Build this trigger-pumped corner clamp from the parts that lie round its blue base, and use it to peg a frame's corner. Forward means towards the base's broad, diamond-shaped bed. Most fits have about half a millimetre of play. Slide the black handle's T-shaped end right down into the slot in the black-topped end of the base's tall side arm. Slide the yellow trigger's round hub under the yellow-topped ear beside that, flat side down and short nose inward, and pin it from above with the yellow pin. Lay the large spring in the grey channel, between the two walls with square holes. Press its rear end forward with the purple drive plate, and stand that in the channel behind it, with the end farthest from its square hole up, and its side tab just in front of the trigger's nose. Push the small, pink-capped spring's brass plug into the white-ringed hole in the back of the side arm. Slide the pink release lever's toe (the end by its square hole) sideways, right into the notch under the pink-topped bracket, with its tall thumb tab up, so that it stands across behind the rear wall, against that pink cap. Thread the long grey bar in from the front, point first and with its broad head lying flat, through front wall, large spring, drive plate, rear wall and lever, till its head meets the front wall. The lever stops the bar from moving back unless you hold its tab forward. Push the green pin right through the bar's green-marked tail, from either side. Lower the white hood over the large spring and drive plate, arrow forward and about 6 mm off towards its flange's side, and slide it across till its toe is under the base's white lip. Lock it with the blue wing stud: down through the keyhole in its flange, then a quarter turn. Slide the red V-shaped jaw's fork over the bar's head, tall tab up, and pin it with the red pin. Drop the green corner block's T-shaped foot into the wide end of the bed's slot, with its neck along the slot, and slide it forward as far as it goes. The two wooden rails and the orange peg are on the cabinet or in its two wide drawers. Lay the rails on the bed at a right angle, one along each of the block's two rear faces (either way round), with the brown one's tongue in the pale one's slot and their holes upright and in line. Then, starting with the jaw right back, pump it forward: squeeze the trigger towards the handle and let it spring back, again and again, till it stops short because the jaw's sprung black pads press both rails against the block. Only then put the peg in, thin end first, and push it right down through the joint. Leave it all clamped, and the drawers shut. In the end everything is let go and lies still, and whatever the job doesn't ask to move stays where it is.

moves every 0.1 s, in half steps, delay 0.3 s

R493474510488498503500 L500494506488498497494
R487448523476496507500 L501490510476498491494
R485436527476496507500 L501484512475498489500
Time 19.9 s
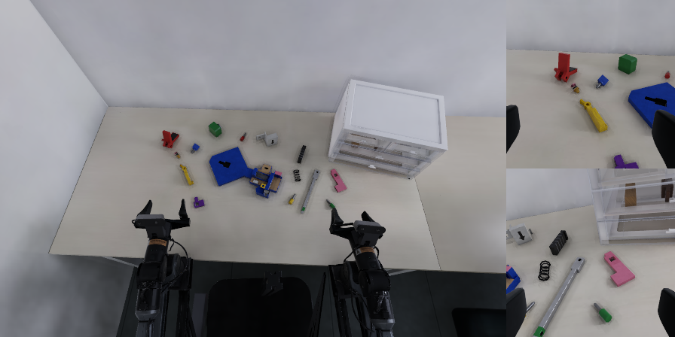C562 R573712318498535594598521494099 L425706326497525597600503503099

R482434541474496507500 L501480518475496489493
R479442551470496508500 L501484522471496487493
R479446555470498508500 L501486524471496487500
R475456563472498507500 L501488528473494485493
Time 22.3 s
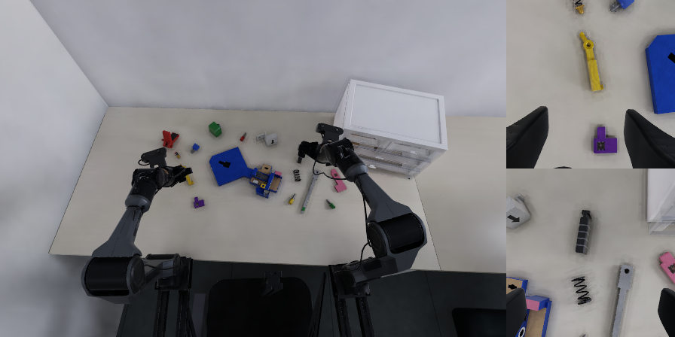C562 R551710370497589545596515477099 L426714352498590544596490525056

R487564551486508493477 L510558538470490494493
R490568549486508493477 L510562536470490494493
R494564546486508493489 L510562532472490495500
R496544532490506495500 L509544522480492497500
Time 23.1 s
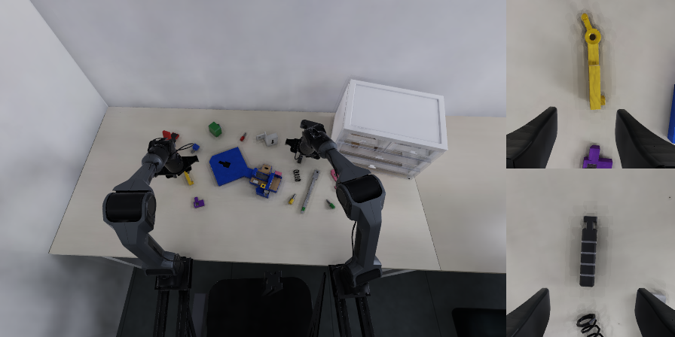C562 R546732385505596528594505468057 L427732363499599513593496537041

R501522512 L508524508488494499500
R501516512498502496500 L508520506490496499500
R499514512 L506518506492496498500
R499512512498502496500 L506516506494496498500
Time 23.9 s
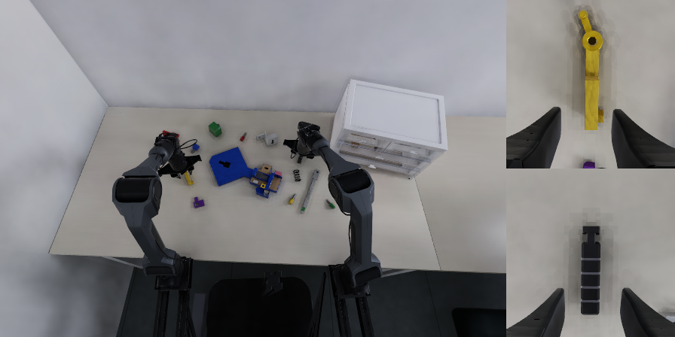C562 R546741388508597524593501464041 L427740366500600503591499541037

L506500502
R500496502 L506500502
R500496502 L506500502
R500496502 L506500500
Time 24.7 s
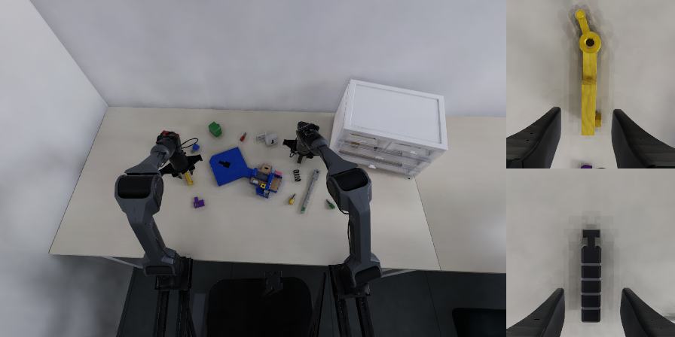C562 R547743389509597523593500463041 L428742366500600500591500541037

hold
R502514508
R505526512502500500500
R505528512
R505526512
R503522514
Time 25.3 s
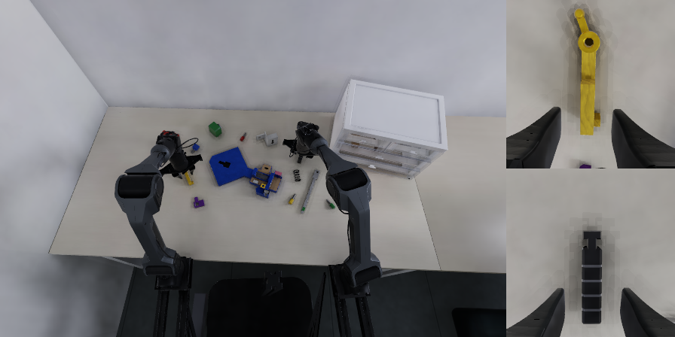C562 R547744390510597522593499464041 L428742366500600500591500542037

R503520514
R503512512
R505508514
R505510514
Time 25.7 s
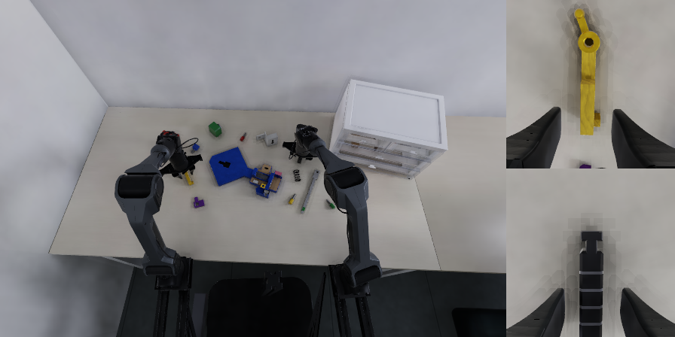C562 R547748390511597521593497464041 L428742366500600500591500542037

R505514514
R505514514
R505508514
R505502512
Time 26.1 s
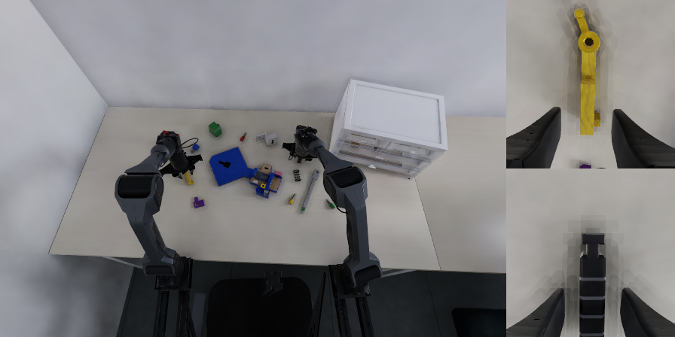C562 R547750390511597521593497464041 L428742366500600500591500542037

R505498512
R503498512
R503498510
R503498510
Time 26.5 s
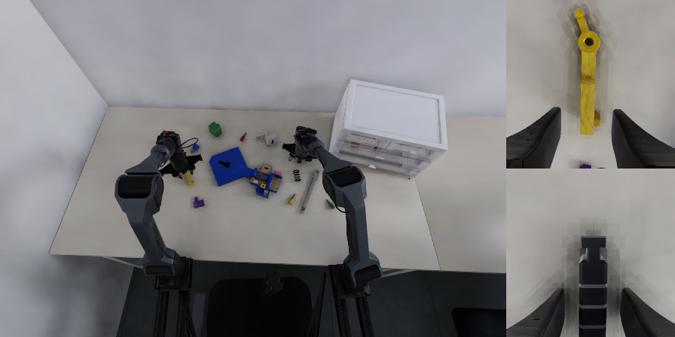C562 R547752391511597521593497464041 L428742366500600500591500542037

R502498508
R502498504
hold
hold
hold
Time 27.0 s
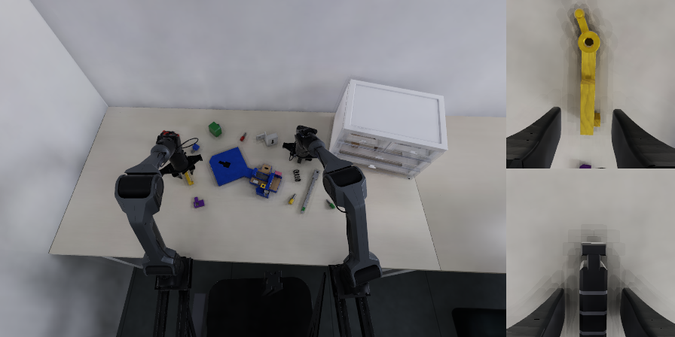C562 R547752392510597522593498464041 L428742366500600500591500542037

R500500500500500500466
R500500500500500500466
R500500500500500500481
R500500500500500500492
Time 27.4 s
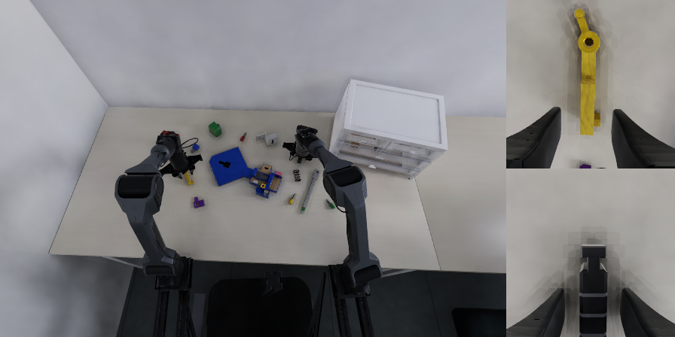C562 R547752392510597523593499464033 L428742366500600500591500542037

R500500500500500500492
R500500500500500500492
hold
hold
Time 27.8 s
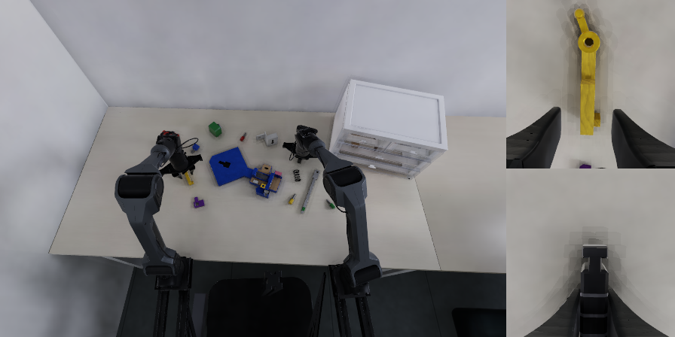C562 R547752392510597523593499464016 L428742366500600500591500542037

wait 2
R500476498
R498454496
R481436477
R464422458
R447432441500500502490
R440452427
R442466423
R465478446
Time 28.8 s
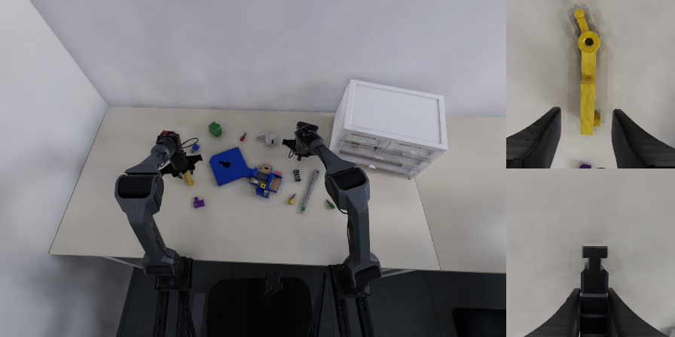C562 R546745391510596524593500463016 L428742366500600500591500542037

R461484448496500500490
R455488444
R445490433
R457492448
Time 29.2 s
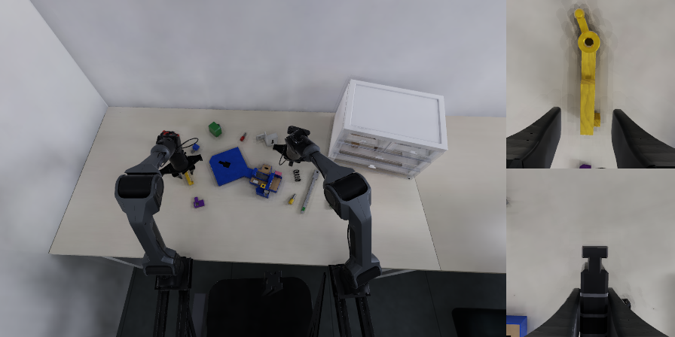C562 R536738381509596525593501464016 L428742366500600500591500542037

R459494448496502498490
R457494442
R448496431496504498490
R461496444
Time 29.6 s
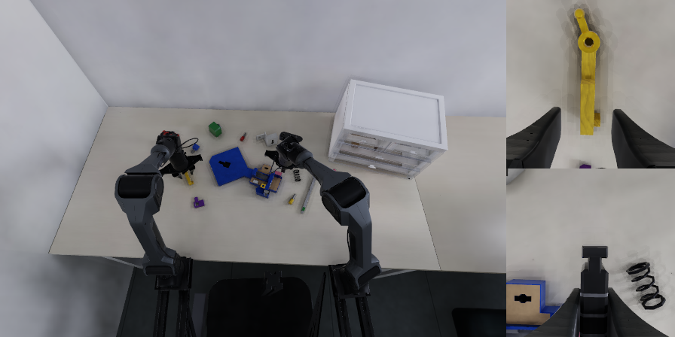C562 R527737373508597525593502464016 L428742366500600500591500542037

R463496440
R465496434
R460496426
R469494441
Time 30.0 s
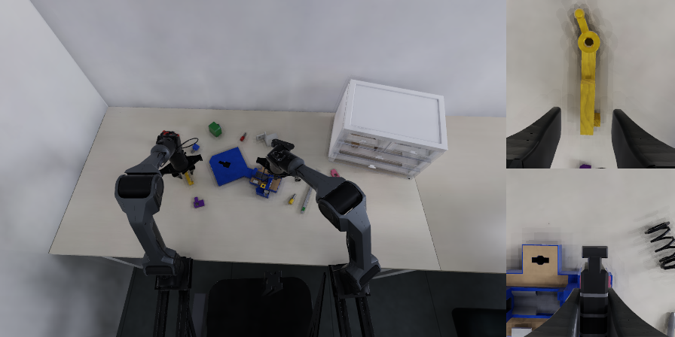C562 R519737365508597524593502463016 L428742366500600500591500542037

R471494439
R475496435
R477496435498502494490
R479496439498502494490
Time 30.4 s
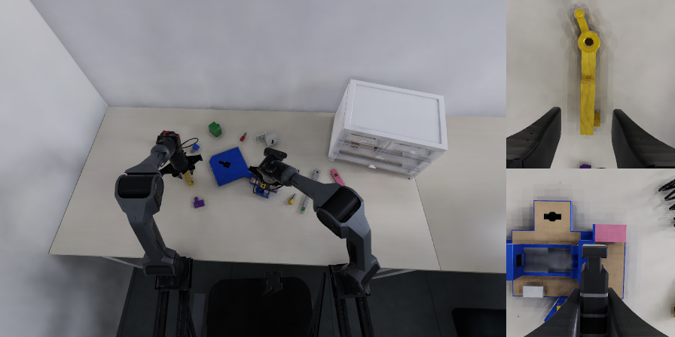C562 R512736356507597524593502463016 L428742366500600500591500542037

R490496456
R496502464
R500506468
R500508470
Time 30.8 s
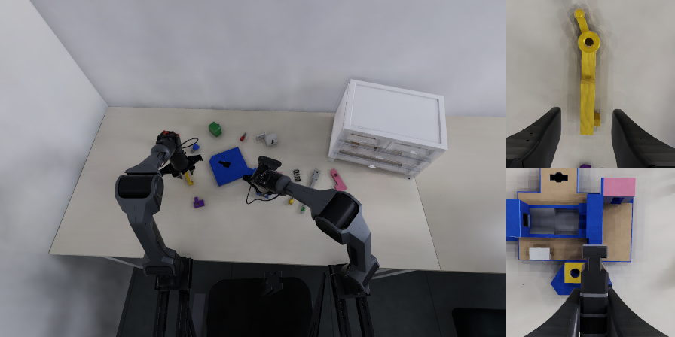C562 R507736348508597524593502462016 L428742366500600500591500542037

R497506472
R497504476
R497504478
R499506478
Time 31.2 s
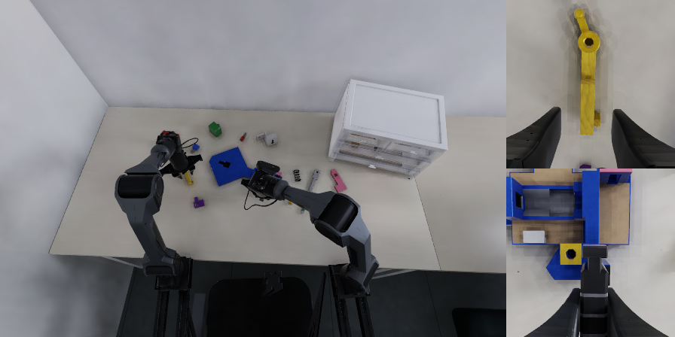C562 R506738344510597524592500461016 L428742366500600500591500542037

R499506478
R499504484
R499500488
R500498492
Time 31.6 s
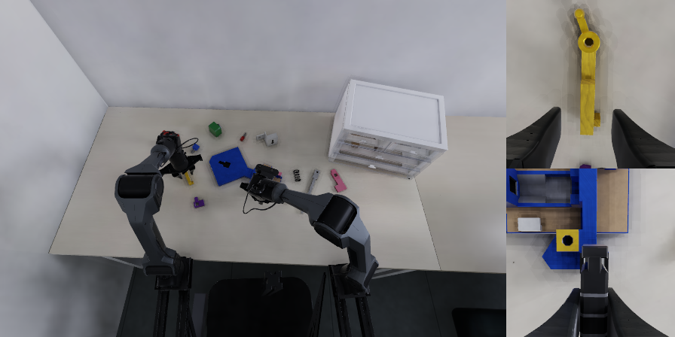C562 R505739341511597523592499461016 L428742366500600500591500542037

R502498492
R502498494
R502498494
R502498494
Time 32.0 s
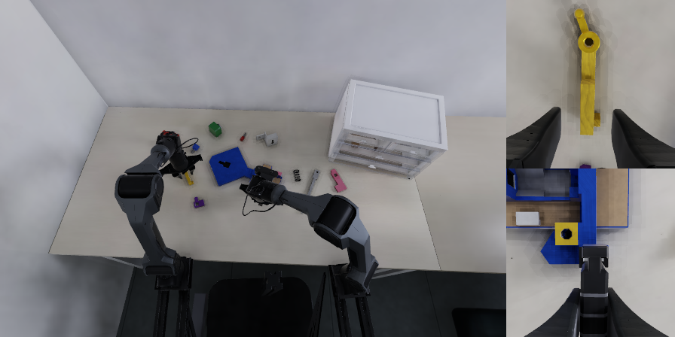C562 R505739340511597523592499461016 L428742366500600500591500542037

R502498496
hold
hold
hold
R500504498
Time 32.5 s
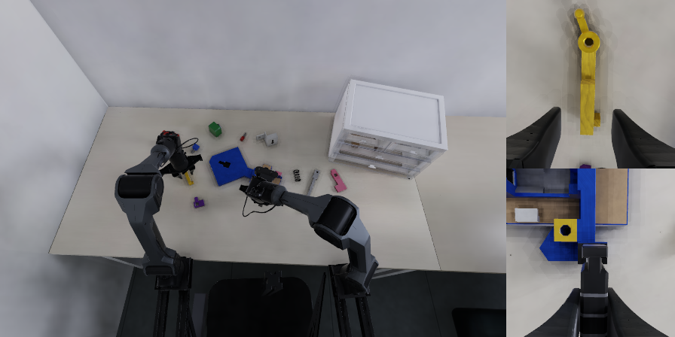C562 R505739339511597523592499461016 L428742366500600500591500542037

R498508494500500502490
R498506496
R496504498
R496500500
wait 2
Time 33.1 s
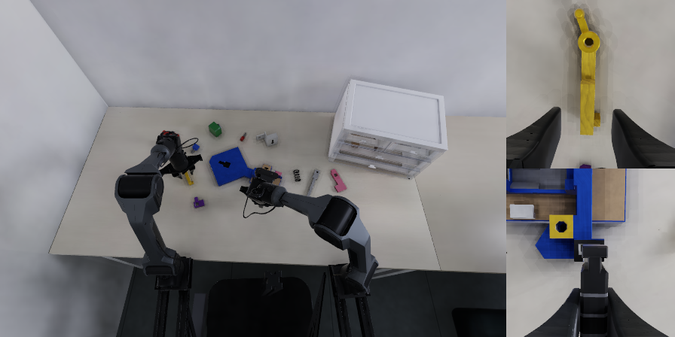C562 R505740338511597523592499461016 L428742366500600500591500542037

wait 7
R500504500
R500506500
R500506500
R500508500
R500510502
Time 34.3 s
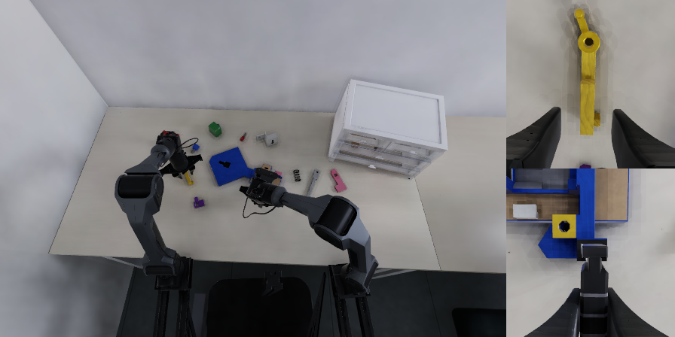C562 R505740339510597524592500461016 L428742366500600500591500542037

R500510502
R502516500
R502522500
R502522500
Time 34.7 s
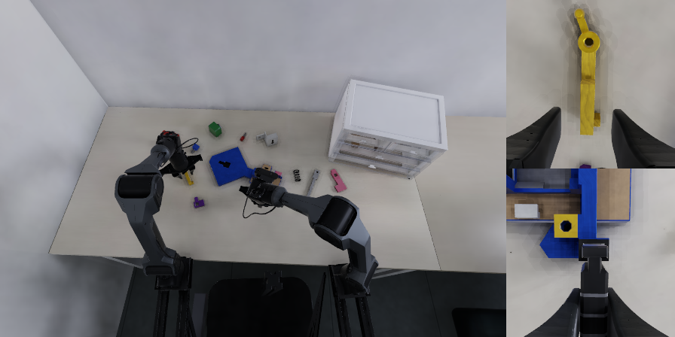C562 R504740339510597524592501461016 L428742366500600500591500542037

R502526500
R504528500
R502528500
R500532500
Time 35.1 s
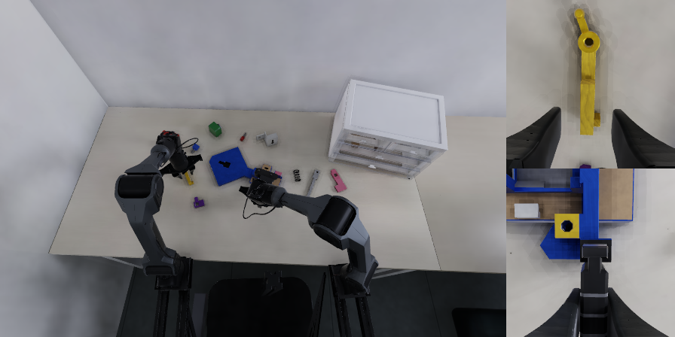C562 R504741339509597524592501461016 L428742366500600500591500542037

R500534500
R500528500
R500526502
R500528502
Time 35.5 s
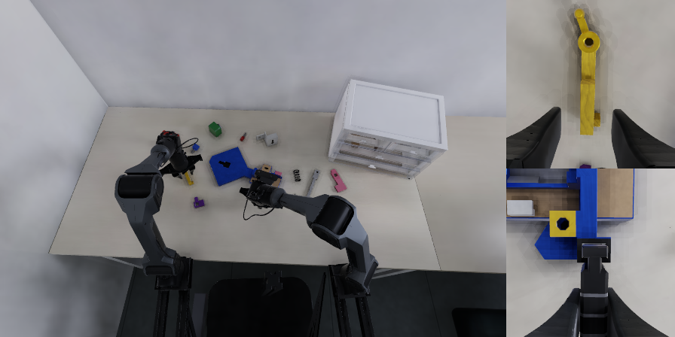C562 R504744338510597524592500461016 L428742366500600500591500542037

R500526502
R500520500
R500514500
R500512502
